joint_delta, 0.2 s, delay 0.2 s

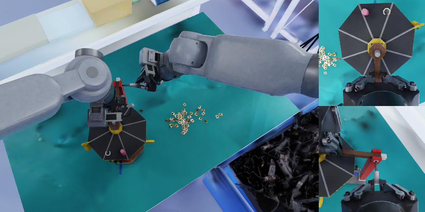R joints 56 67 -99 86 78 -22 -28, 589 40 243, 29 48 -83, 95 -11 28, 12. L joints -56 -52 90 -102 10 -32 59, 506 116 234, 23 -3 -97, 10 99 0, 12. Camera 167 11 906, 45 -5 -89, -12 -99 0

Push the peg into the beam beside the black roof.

R497511503493506498502488 L500500500500500500500488
